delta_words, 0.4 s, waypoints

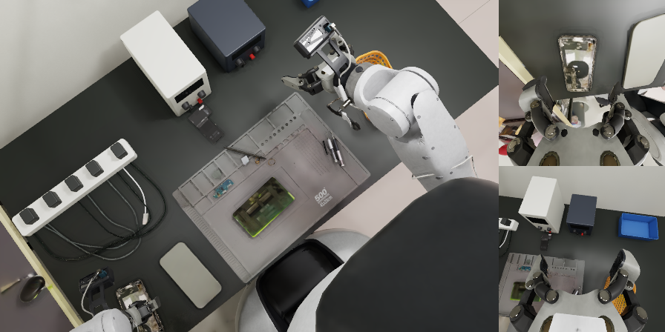R 109 827 360, -59 57 57, 69 -1 73, 121. L -258 1023 -166, -1 100 3, 89 -1 46, 104. Camera 1081, 0 99 16, 100 0 0

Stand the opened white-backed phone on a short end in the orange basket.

L left 2 down 5 near 7 tipnear 2 cw 1 close 1
